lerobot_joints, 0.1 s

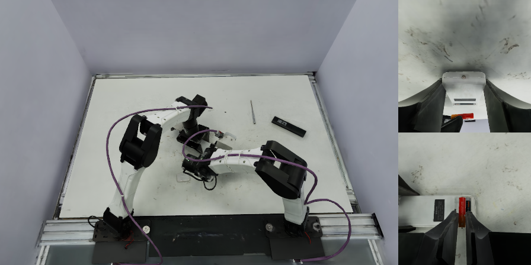R joints 61 112 69 -49 63 95, 276 -70 57, 78 -42 -46, -50 -86 -6, 9. L joints -34 132 103 -61 9 -94, 339 9 15, -7 -13 -99, 86 -50 0, 54. Camera -170 19 950, 52 0 -85, -2 -100 -2
{"right_j1.pos": 61.4, "right_j2.pos": 112.0, "right_j3.pos": 69.1, "right_j4.pos": -49.4, "right_j5.pos": 62.9, "right_j6.pos": 95.3, "right_grip.pos": 10, "left_j1.pos": -33.7, "left_j2.pos": 132.0, "left_j3.pos": 103.3, "left_j4.pos": -60.7, "left_j5.pos": 8.7, "left_j6.pos": -94.0, "left_grip.pos": 60}

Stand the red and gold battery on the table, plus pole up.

{"right_j1.pos": 61.3, "right_j2.pos": 112.0, "right_j3.pos": 68.7, "right_j4.pos": -47.7, "right_j5.pos": 65.9, "right_j6.pos": 95.1, "right_grip.pos": 3, "left_j1.pos": -33.8, "left_j2.pos": 132.5, "left_j3.pos": 103.5, "left_j4.pos": -60.2, "left_j5.pos": 9.1, "left_j6.pos": -95.1, "left_grip.pos": 39}
